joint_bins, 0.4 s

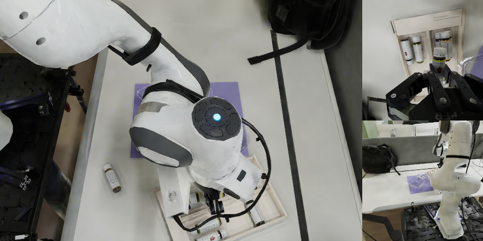R joints -22 29 5 -117 1 147 -31, 580 -173 118, 3 2 -100, -20 98 2, 23. Camera 525 -445 878, -1 53 -85, 100 2 0

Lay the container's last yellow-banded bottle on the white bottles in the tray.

122 135 128 137 124 126 110 0
